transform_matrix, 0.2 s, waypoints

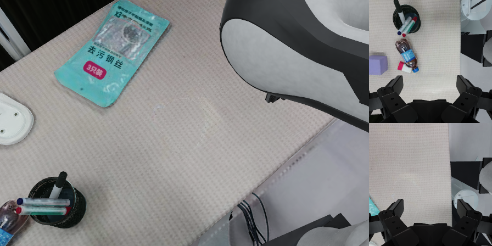R 318 -252 288, -6 0 -100, -100 2 6, 85. L 323 247 301, -1 3 -100, -100 4 1, 85. Camera 144 1 790, 31 -22 -92, -58 -82 0
right matrix: -0.015 -0.998 -0.060 0.318 -1.000 0.016 -0.004 -0.252 0.005 0.060 -0.998 0.288; gripper: 0.085
left matrix: -0.042 -0.999 -0.013 0.323 -0.999 0.041 0.025 0.247 -0.025 0.014 -1.000 0.301; gripper: 0.085

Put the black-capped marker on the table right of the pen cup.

left matrix: -0.043 -0.999 -0.015 0.331 -0.999 0.043 -0.013 0.238 0.013 0.014 -1.000 0.294
